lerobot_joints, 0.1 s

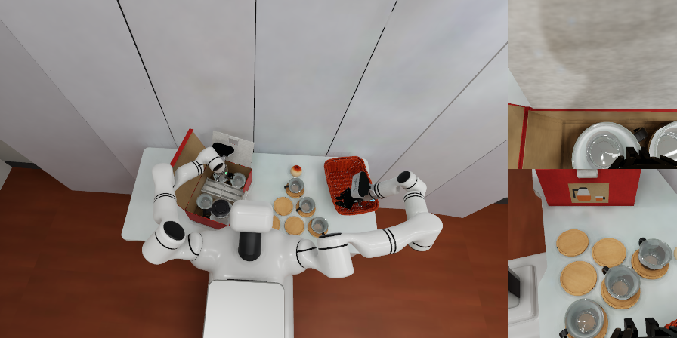R joints 20 46 -126 -68 131 73 -100, 288 -357 194, 10 49 -86, 98 -19 0, 17. L joints -58 -94 141 61 -63 -58 -35, 437 146 49, 25 -7 -97, -26 -97 0, 5. Camera -180 -20 1355, 46 3 -89, 7 -100 1
{"right_j1.pos": 20.0, "right_j2.pos": 45.9, "right_j3.pos": -125.5, "right_j4.pos": -67.6, "right_j5.pos": 130.8, "right_j6.pos": 73.1, "right_j7.pos": -99.7, "right_grip.pos": 28, "left_j1.pos": -57.8, "left_j2.pos": -94.0, "left_j3.pos": 140.9, "left_j4.pos": 61.1, "left_j5.pos": -62.8, "left_j6.pos": -58.4, "left_j7.pos": -35.0, "left_grip.pos": 8}

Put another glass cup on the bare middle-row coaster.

{"right_j1.pos": 20.0, "right_j2.pos": 45.9, "right_j3.pos": -125.5, "right_j4.pos": -67.6, "right_j5.pos": 130.8, "right_j6.pos": 73.1, "right_j7.pos": -99.7, "right_grip.pos": 29, "left_j1.pos": -57.9, "left_j2.pos": -93.9, "left_j3.pos": 141.0, "left_j4.pos": 60.9, "left_j5.pos": -62.9, "left_j6.pos": -58.6, "left_j7.pos": -34.9, "left_grip.pos": 0}
